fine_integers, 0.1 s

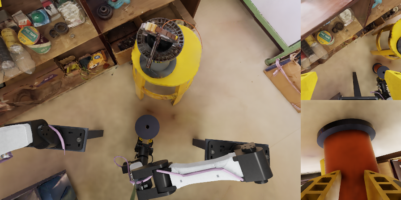R 0 14 93, 74 1 -68, 13 98 15, 32. L 273 355 785, 43 0 -90, 2 -100 1, 94. Camera 57 -12 1041, 18 2 -98, 9 -100 0
-21,1438,9292,2335,23044,1109,3234,27283,35467,78460,30569,297,6877,9440

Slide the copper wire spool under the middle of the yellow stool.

2092,-591,10335,1813,22149,509,3305,27282,35463,78465,30566,298,6879,9440
